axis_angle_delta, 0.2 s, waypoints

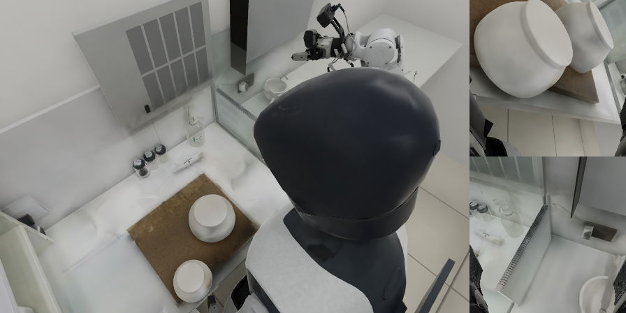R 454 -451 486, 90 37 -24, 38 -93 -1, 120. L 143 253 98, 93 -34 -16, -10 -63 77, 115. Camera 19 226 951, 43 -39 -81, -68 -74 0

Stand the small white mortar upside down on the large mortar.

left position: 0.0 0.0 0.1; rotation: 0.93 -0.34 -0.16 23.4; gripper: 11.5
